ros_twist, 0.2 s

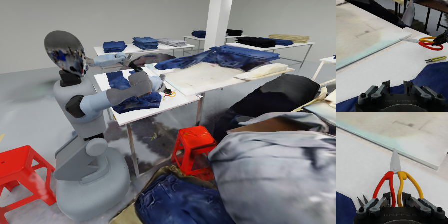R 689 10 51, 66 37 -65, 50 -87 1, 21. L 606 331 142, 58 -57 -58, -70 -71 -1, 27. Camera 59 -1002 635, 43 72 -55, 86 -52 0

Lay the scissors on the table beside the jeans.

right_twist: {linear: {x: 0.020, y: 0.134, z: 0.001}, angular: {x: 0.00, y: 0.00, z: 0.05}}
right_gripper: {position: 0.000}
left_twist: {linear: {x: 0.000, y: 0.000, z: 0.000}, angular: {x: 0.00, y: 0.00, z: 0.00}}
left_gripper: {position: 0.027}
